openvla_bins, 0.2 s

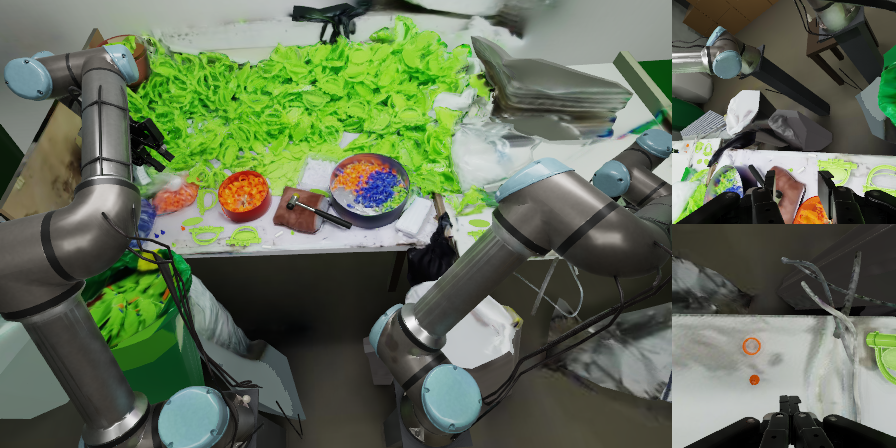R 753 -24 1141, 2 53 84, -100 7 -2, 3. L -429 -155 948, 69 61 38, -71 51 48, 40. Camera 1037, -2 -54 -84

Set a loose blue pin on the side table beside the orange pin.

128 129 130 128 128 128 1 128 128 128 128 128 128 114
